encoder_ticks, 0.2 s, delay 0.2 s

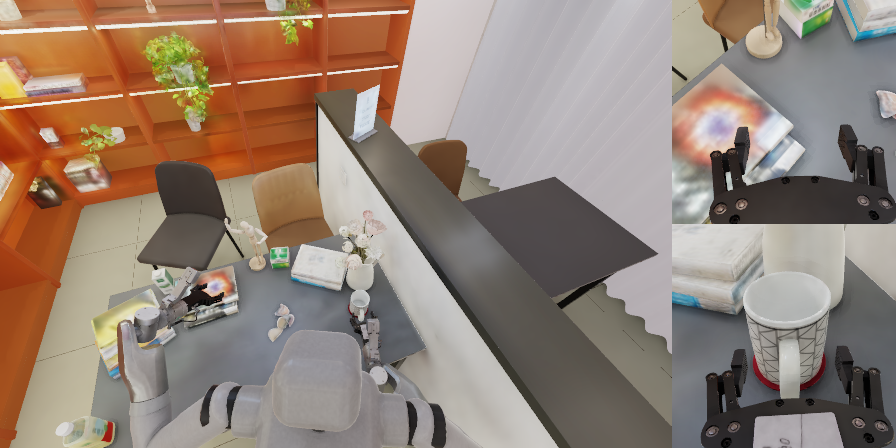R joints -15 44 -44 -124 27 0 -43, 381 -126 84, 96 17 -22, 17 -99 -2, 69. L joints 24 44 -54 -118 -16 57 -67, 366 436 232, 76 -29 -59, -36 -93 -2, 70. Camera -97 -16 1176, 66 2 -75, 7 -100 3
1881,2546,1546,638,2356,2047,1554,69,2317,2549,1430,707,1867,2698,1286,70

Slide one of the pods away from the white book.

1824,2605,1535,550,2298,2026,1499,70,2317,2549,1430,707,1867,2698,1286,70
